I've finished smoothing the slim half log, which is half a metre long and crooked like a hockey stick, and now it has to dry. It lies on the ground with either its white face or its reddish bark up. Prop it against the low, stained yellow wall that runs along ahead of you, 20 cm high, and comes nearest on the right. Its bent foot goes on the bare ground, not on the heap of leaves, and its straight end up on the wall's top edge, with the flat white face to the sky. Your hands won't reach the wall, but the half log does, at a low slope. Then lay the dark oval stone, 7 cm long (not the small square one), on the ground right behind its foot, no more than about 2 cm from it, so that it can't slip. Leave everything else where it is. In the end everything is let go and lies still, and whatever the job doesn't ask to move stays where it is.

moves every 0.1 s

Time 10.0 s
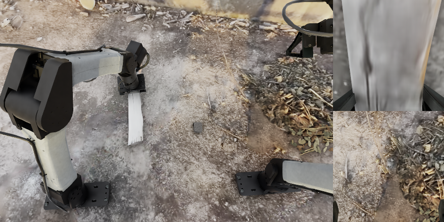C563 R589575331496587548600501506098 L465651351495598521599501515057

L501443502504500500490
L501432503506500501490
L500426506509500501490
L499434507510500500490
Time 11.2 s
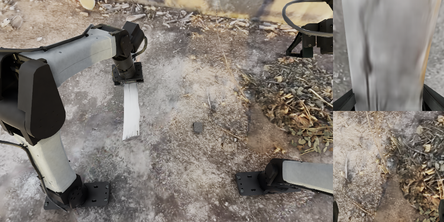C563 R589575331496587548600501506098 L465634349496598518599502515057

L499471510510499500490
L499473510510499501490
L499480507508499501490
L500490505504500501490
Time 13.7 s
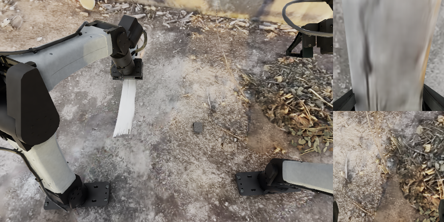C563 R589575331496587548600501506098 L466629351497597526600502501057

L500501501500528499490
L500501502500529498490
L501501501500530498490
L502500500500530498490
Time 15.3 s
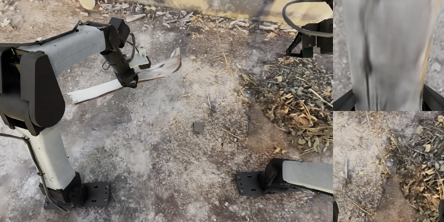C563 R589575331496587548600501506098 L465637354517598511541503409057

L505502494496530495490
L505510493496527495490
L505517492495524495490
L505521491495517495490
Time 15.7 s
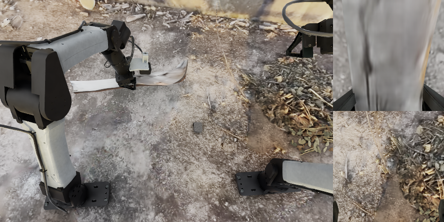C563 R589575331496587548600501506098 L465642354518598505517502402056

L505520492496511494490
L504515494497506494490
L504513494497504494490
L504511493496502494490
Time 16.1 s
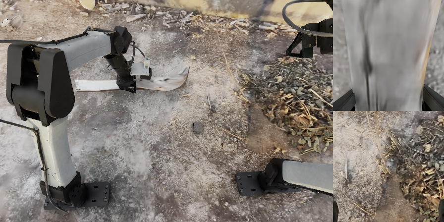C563 R589575331496587548600501506098 L465646354519598504510502401057

L504511492495501494490
L504511491495501494490
L504512491495501494490
L503512490494500494490
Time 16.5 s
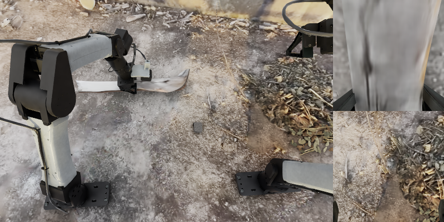C563 R589575331496587548600501506098 L465649355519598505509503400057

L503510490494500494490
L504508490494500494490
L504505490495500494490
L504504490495500494490
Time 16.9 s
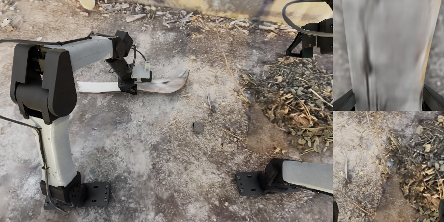C563 R589575331496587548600501506098 L465651355519598505509503400057

L504504489494500494490
L503503489494500495490
L503503489494500495490
L503503489494500495490
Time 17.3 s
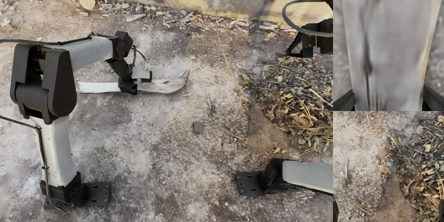C563 R589575331496587548600501506098 L465651355520598504509503400056

L502503489494500495490
L502502490495500496490
L502501492496500498490
L501500496
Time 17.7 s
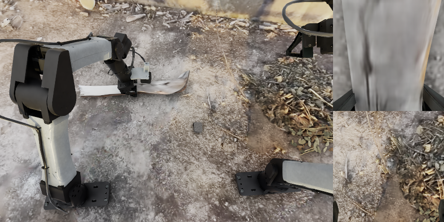C563 R589575331496587548600501506098 L465652352523597500509498400056

L501499498
hold
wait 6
L501499501500500500540
L501499501500500500540
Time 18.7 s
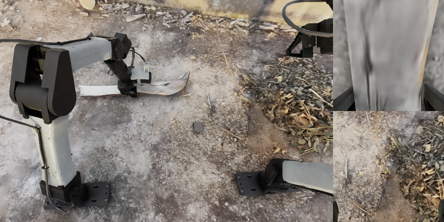C563 R589575331496587548600501506098 L466652352524597500509498400062

L500499501501500500535
L497501501
L496502501
L496502500
L496502500
L496502499
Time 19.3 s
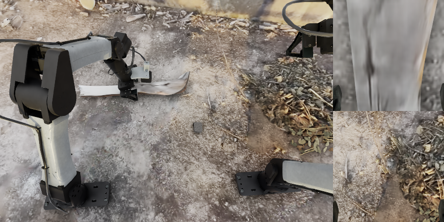C563 R589575331496588548600501506098 L466651352526597500509498400096

L497502499
L498502499
hold
hold
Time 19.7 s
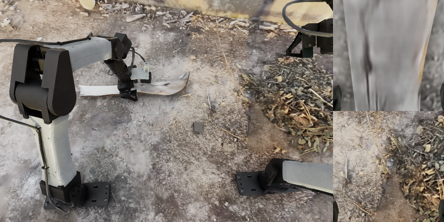C563 R589575331496588548600501506098 L466651352524597500509498400096

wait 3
R497501501500499500500 L500496501
R495503501500498500500 L500493500
R484509504501494501500 L500481500
R475514506502490502500 L500469500
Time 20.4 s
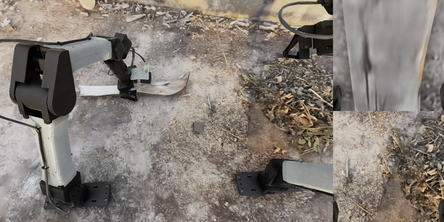C563 R588576331495588547600501507098 L465652352524597500509498400096

R466517508503486503500 L496459500501497499500
R462514510506485503500 L492453500502495499500
R462512511507485504500 L490455497502493499500
R461512512508484504500 L483462495502489498500
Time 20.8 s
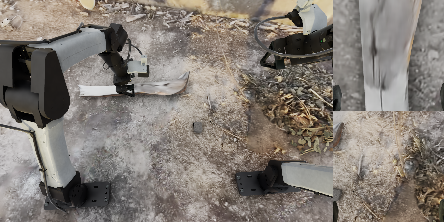C563 R576585333485588545597504524098 L464641352524597502513499401096

R460512513508484504500 L479470493501486498500
R459512513508483504500 L476475491501484498500
R458512514508483505500 L474480490500483498500
R458513514508483505500 L474483489501482498500
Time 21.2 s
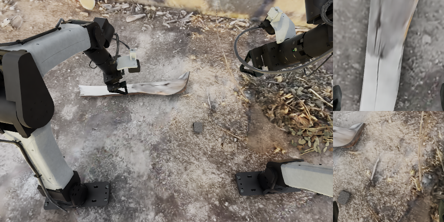C563 R564592336474586545591507540098 L456634349524597506527499404096

R458514514507483505500 L474484490501482498500
R457515515507482505500 L474484491502481498500
R457517516506482505500 L474483495504481498500
R457518515506482505500 L474484495504481498500
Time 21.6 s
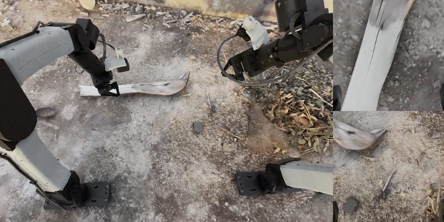C563 R551598339464583542583509555098 L448631344524597510544499410096

R456517514506481505500 L473484496504481498500
R455517514507481505500 L473484496504481498500
R455516513507481505500 L473484495504481498500
R455517512506481505500 L473484495504481498500
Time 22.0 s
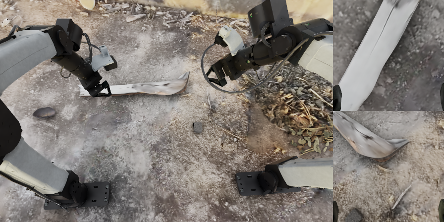C563 R538605342454581537572509569098 L439627341523596517560499420096

R455517512506481505500 L473484495504481499500
R455517512506481505500 L473485495504482499500
R455518511506481506500 L473485494504482499500
R455518510506481506500 L472485494504481499500
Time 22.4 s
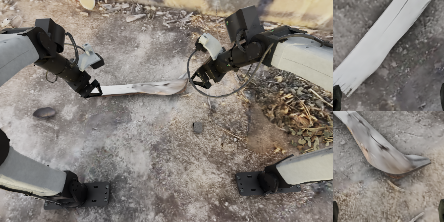C563 R526613346445578530558509581098 L431624338520595522574500432096

R455517510506481506500 L473485494504481499500
R454516510506481506500 L472485495504481498500
R453514511507480506500 L472486494504481498500
R452509513508480507500 L472486494503482499500
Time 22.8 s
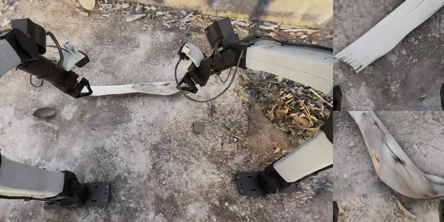C563 R514622348439577521543510590098 L422620336516595528585501448096

R452507513508480508500 L473486493503482499500
R452508512507480508500 L473486493503482499500
R453510510506480507500 L472487491503481498500
R453512509506480507500 L471486489502480498500
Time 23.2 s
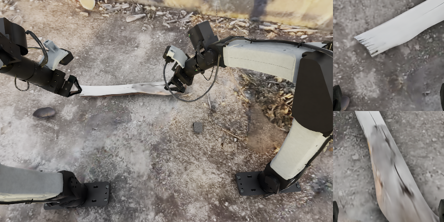C563 R501628352433573513526508596098 L414617333512593534593501464096

R455512507506480507500 L471486488502480498500
R460510505505482506500 L474487489502482499500
R467507503504485506500 L475487490502483499500
R474503501503488505500 L478488492502485499500
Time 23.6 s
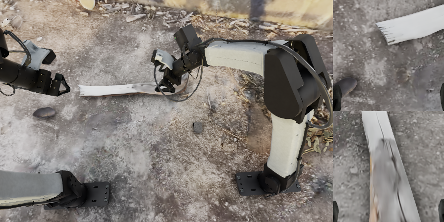C563 R490633354429570505512505599098 L406614330507593537598500481096

R480501500502490504500 L480490493502486499500
R483501500502492503500 L483490494502488499500
R486501498501493503500 L485489496502490500500
R489503496499494502500 L487489497502492500500
